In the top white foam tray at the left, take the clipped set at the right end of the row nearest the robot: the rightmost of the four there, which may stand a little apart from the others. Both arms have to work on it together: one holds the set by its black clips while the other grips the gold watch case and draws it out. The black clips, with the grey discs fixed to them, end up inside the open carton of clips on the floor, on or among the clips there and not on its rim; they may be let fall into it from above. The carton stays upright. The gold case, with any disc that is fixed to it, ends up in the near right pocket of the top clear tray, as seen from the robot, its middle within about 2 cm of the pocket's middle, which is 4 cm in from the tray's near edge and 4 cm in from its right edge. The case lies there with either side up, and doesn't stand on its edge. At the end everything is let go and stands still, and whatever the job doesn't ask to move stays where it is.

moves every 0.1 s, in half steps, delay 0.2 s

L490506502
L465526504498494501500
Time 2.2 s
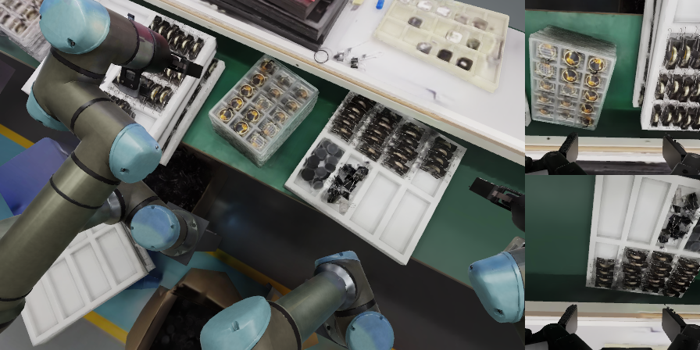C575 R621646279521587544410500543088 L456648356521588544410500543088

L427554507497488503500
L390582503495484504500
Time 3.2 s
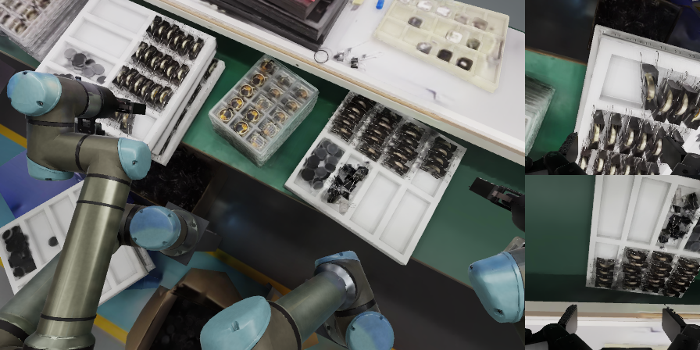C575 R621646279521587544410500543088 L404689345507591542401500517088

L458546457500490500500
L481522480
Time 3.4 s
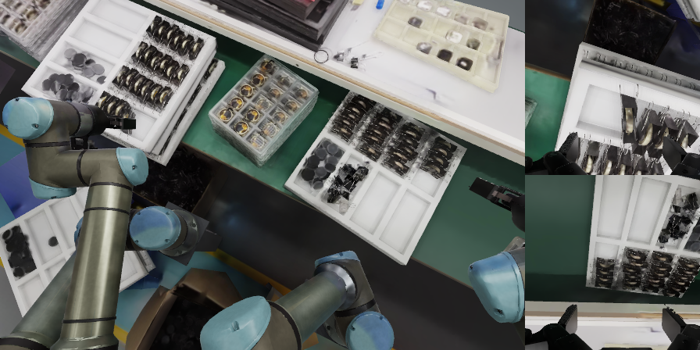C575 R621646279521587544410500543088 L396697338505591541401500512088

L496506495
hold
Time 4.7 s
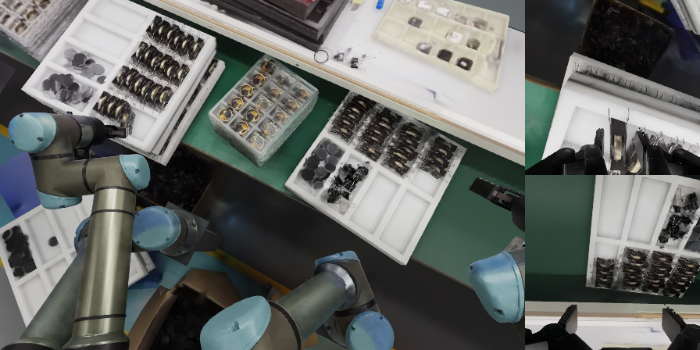C575 R621646279521587544410500543088 L395702338504591541400500509037

L500522511
L500524511
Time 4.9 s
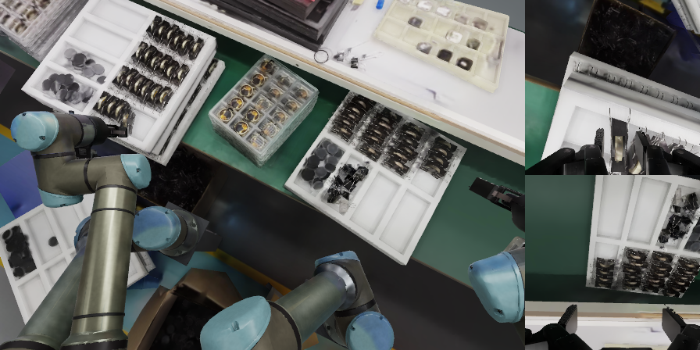C575 R621646279521587544410500543088 L395704338504591541400500509037

L500524511
L500524511
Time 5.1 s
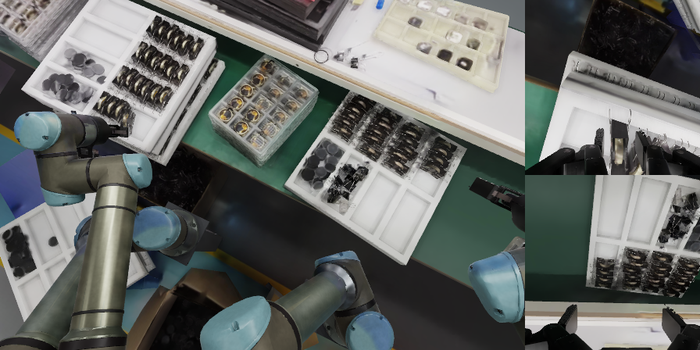C575 R621646279521587544410500543088 L395706339504591541400500509037

L500524511
L502522510
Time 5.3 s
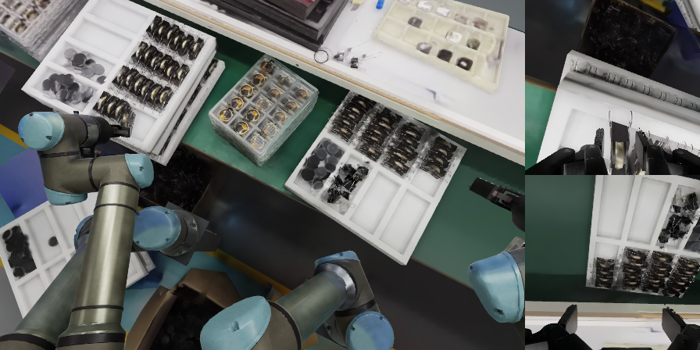C575 R621646279521587544410500543088 L395707340504591541400500509037

L501520508
L501516506
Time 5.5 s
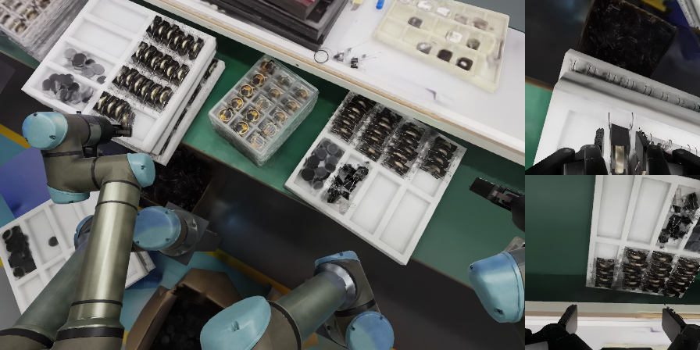C575 R621646279521587544410500543088 L395710341504591541400500509037

L501514506
L500508504
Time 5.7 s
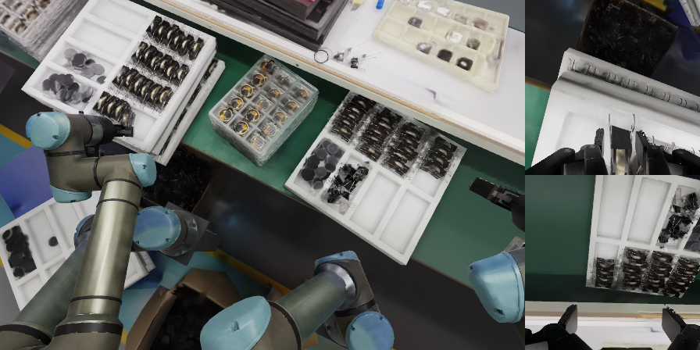C575 R621646279521587544410500543088 L395711342504591541400500509037

L499506503
L498502501500500500464
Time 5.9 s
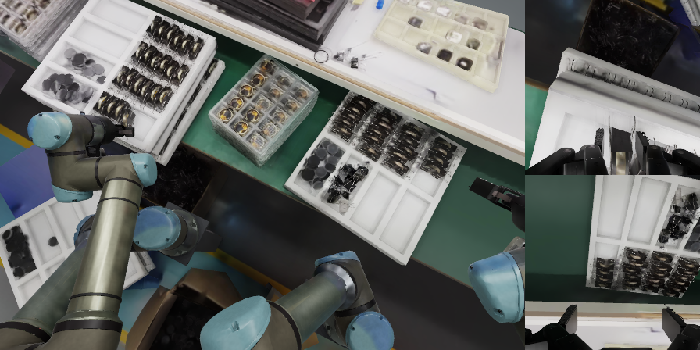C575 R621646279521587544410500543088 L396712342504591541400500509037

L498502501500500500464
L500502500500500500466
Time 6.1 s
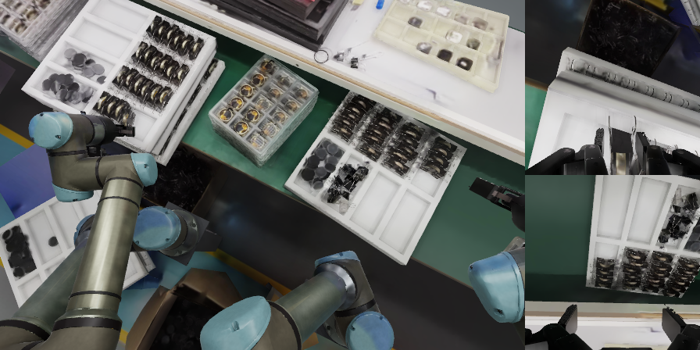C575 R621646279521587544410500543088 L395712342504591541400500509035

L500502500500500500479
L500502500500500500480
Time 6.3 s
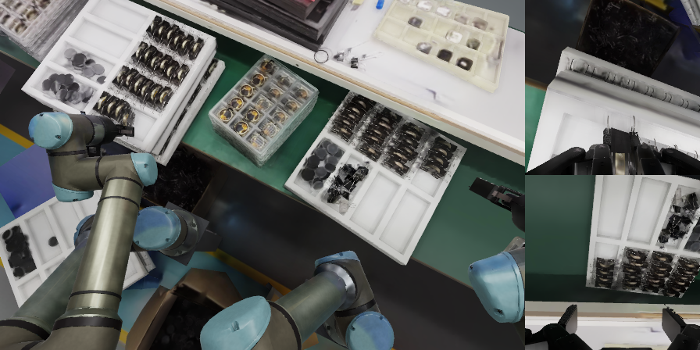C575 R621646279521587544410500543088 L395712342504591541400500509021

L500500500500500500480
L500492500
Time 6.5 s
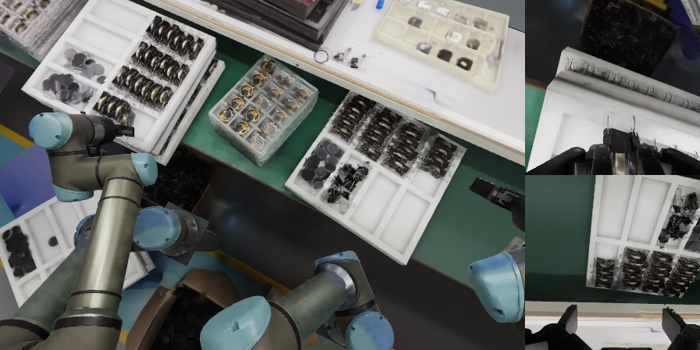C575 R621646279521587544410500543088 L395712342504591541400500509021

L500484500
L500460500
L499440503
L499416503
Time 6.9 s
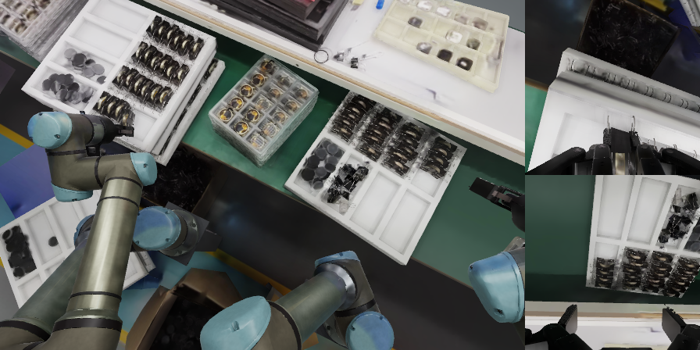C575 R621646279521587544410500543088 L395710342504591540400500509021

L499406503
L501432502
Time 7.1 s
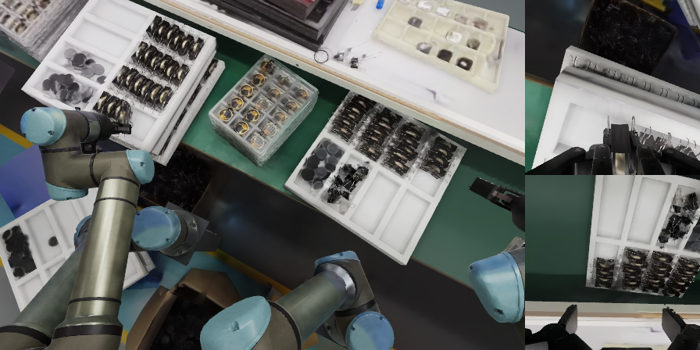C575 R621646279521587544410500543088 L395703342504591540400500509021

L501468502
hold
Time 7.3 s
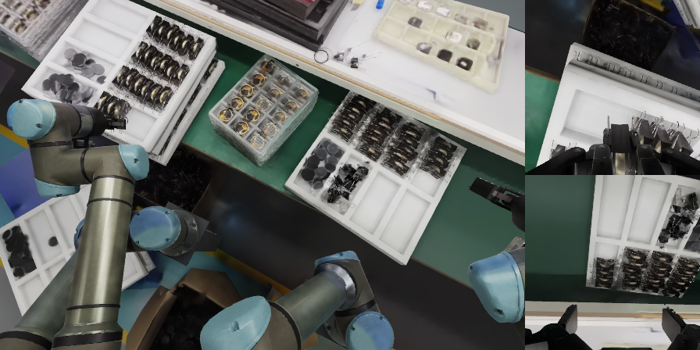C575 R621646279521587544410500543088 L395695342504591541400500509021

hold
hold
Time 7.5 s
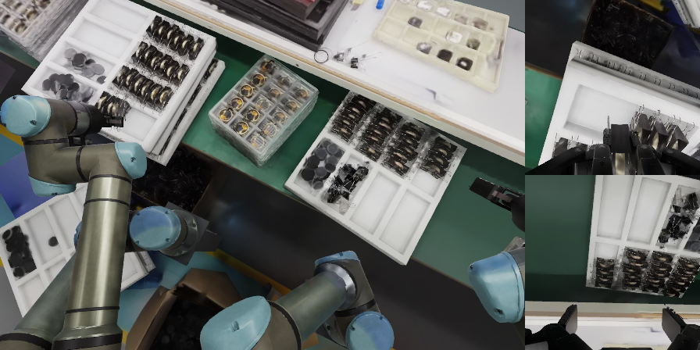C575 R621646279521587544410500543088 L396695342504591541400500509021

L507496506500504500490
L527494517499520503490
L560488533496542506490
L597484548494564511490
L628480554493580514490
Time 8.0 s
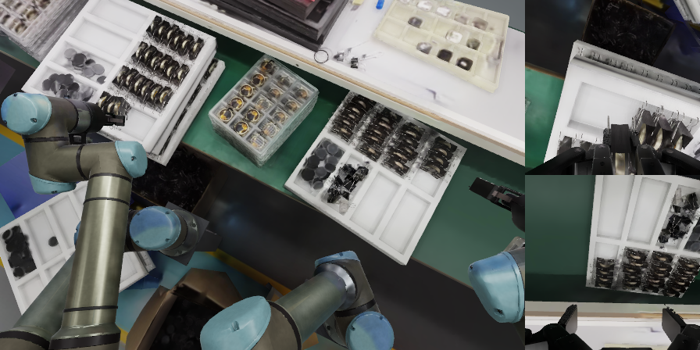C575 R621646279521587544410500543088 L400694345507592539402499519021

L655478551494594516490
L675476543496604515490
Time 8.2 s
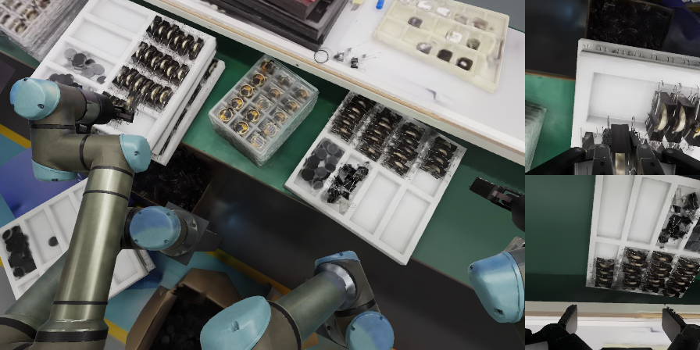C575 R621646279521587544410500543088 L414692351513593534413495549021

L691474529496612515490
L696476512497614514490
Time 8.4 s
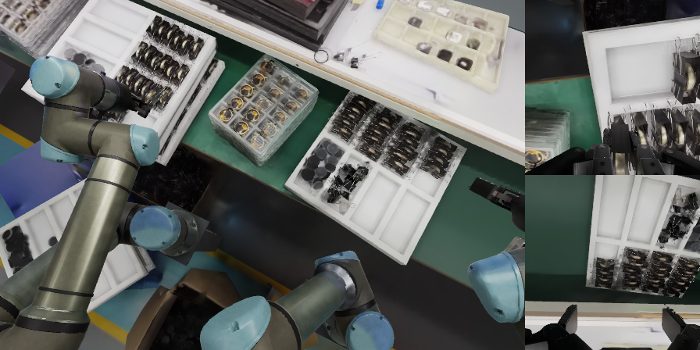C575 R621646279521587544410500543088 L426690354517594529427492568021

L695478493497612514490
L684482478498604512490
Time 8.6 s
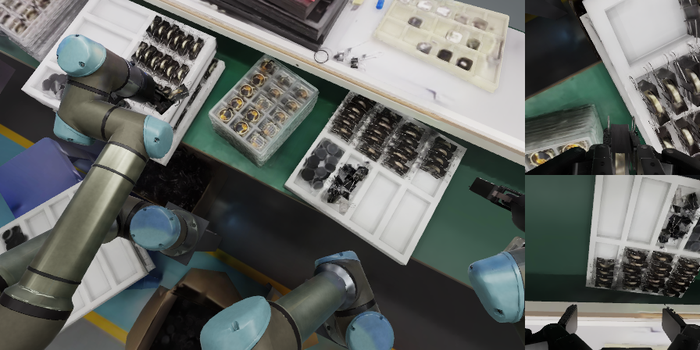C575 R621646279521587544410500543088 L444688356522595521457490590021

L666482466499594509490
L638486463501578506490
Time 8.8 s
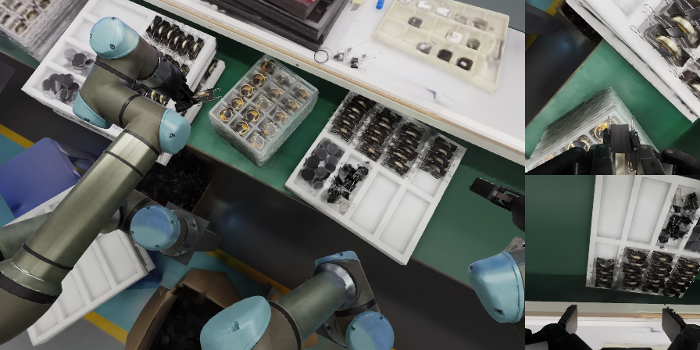C575 R621646279521587544410500543088 L461686354524596512490490599021

L604490464500560504490
L565494474499538503490
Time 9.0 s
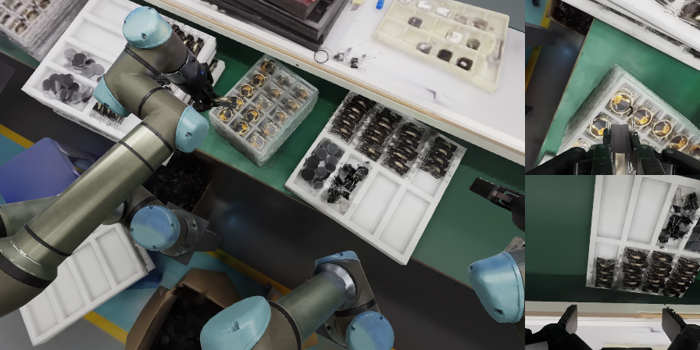C575 R621646279521587544410500543088 L474685351524597506516490598021

L529496487498518501490
L507498497
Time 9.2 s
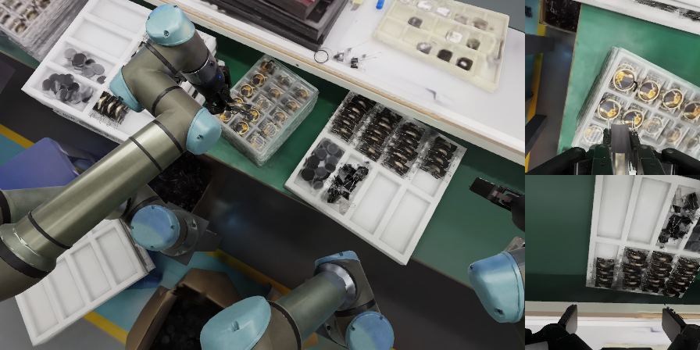C575 R621646279521587544410500543088 L481684348524597502531490595021

hold
hold
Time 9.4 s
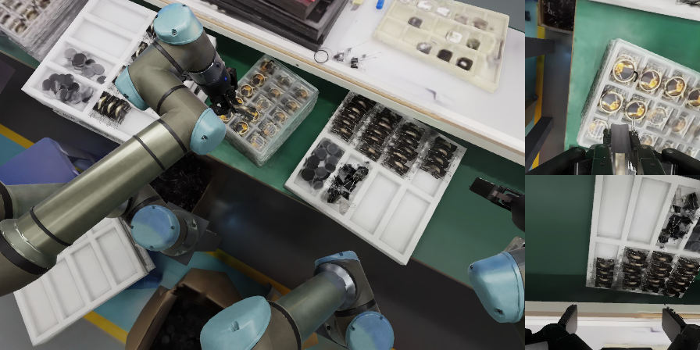C575 R621646279521587544410500543088 L482684347524597502533490594021

hold
R500500500500500500460
R500498500500500500460
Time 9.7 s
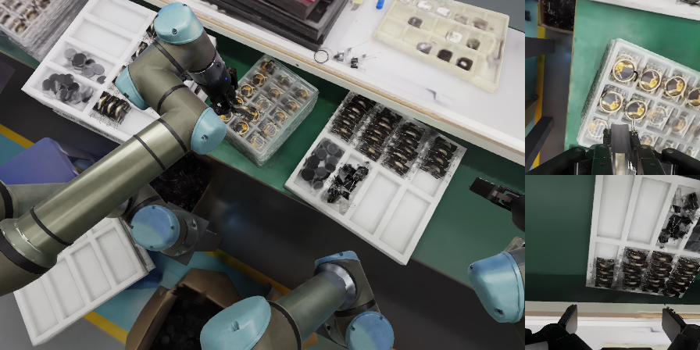C575 R621646279521587544410500543088 L482684347524597502533491594021

R500498500500500500460
R500498500500500500460
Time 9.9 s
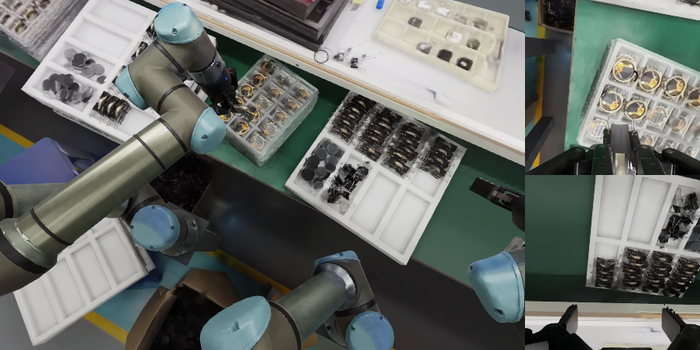C575 R621646279521587544410500543072 L482684347524597502533491594021

R500500500500500500460
R500500500500500500470
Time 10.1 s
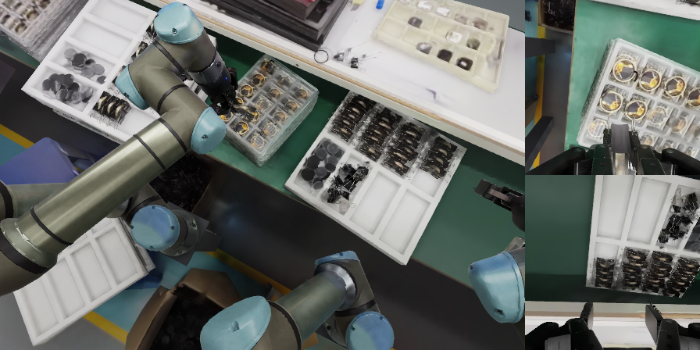C575 R621646279521587544410500543047 L482684347524597502533491594021

R500500500500500500483
hold
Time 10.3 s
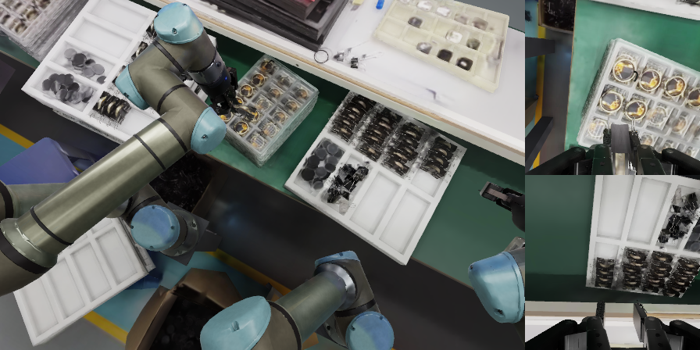C575 R621646279521587544410500543019 L482684347524597502533491594021

hold
hold
